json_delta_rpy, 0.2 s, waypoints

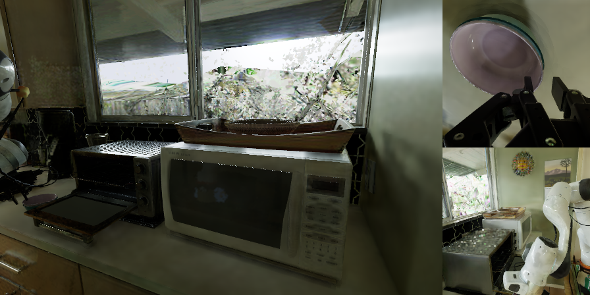R 348 547 66, 33 35 -88, -92 31 -23, 28. Camera 33 -579 428, 85 48 -19, 49 -87 -2

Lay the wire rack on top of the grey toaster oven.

{"arm": {"position": {"x": -13.4, "y": -59.3, "z": 71.5}, "rotation": {"roll": -12.0, "pitch": -18.9, "yaw": -5.9}, "grip": 0.62}}
